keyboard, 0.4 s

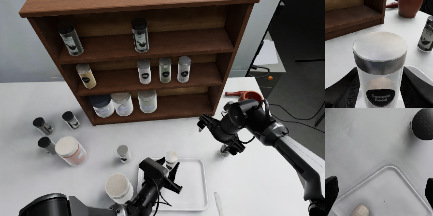R 168 616 306, -13 98 16, 73 21 -65, 99. L 18 679 244, 56 31 77, 82 -8 -56, 42. Camera 778, -2 81 58, 100 2 0

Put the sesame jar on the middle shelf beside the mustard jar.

R> a29 f1 s6 i1 q14 j1 L> a34 r33 w33 k2 e3 l1 x42
